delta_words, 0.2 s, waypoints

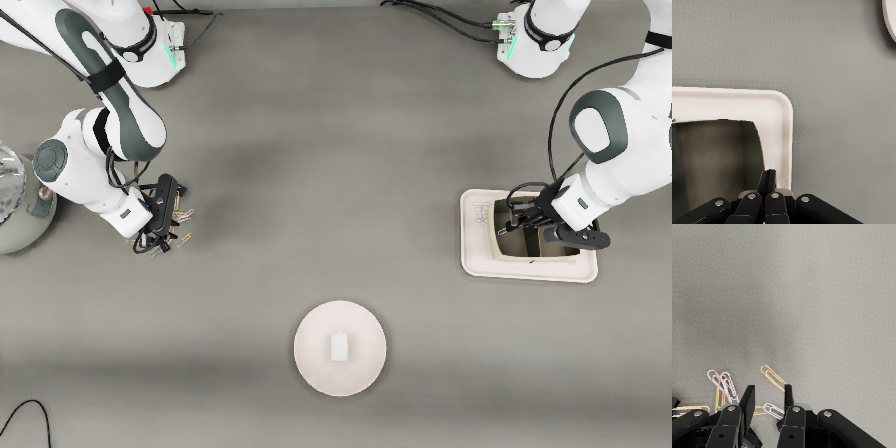R -426 965 337, 18 98 -1, -6 0 -100, 28. L 330 900 313, -40 92 -3, -92 -40 2, 2. Camera 1035, -4 94 34, 100 4 0

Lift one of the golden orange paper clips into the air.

R left 44 up 4 away 2 ccw 1 tipleft 4 close 1 L right 41 up 6 away 16 tipaway 2 tipright 3 close 2
